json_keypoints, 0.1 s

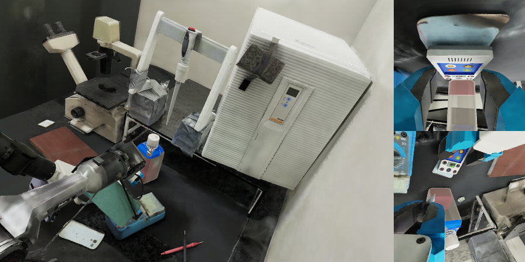R 338 -215 165, 57 26 -78, 5 94 35, 10. L 351 -117 25, 64 -35 -68, 47 88 -1, 60. Camera -220 -494 806, 81 19 -56, 39 -88 28
{"right": {"points": [269.9, -245.6, 258.2, 337.5, -229.1, 159.2, 339.1, -200.6, 169.8]}, "left": {"points": [273.2, -74.9, 107.0, 369.5, -81.6, 25.2, 331.5, -152.4, 25.7]}}

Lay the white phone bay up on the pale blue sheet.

{"right": {"points": [269.2, -247.3, 253.4, 335.6, -226.1, 155.2, 336.8, -207.4, 162.1]}, "left": {"points": [270.9, -74.8, 102.7, 357.1, -99.6, 20.6, 338.0, -134.7, 20.8]}}
